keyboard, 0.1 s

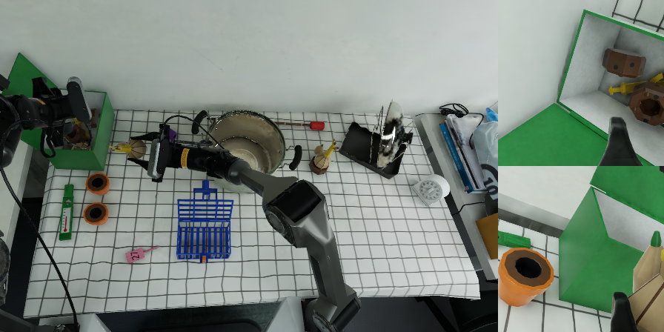R -175 723 402, -95 24 21, 7 -49 87, 46. L -328 653 447, -1 80 60, 30 58 -76, 48. Camera 864, 14 88 46, 99 -16 0

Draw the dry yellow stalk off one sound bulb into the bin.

R> x46 L> d9 r6 s11 k1 e2
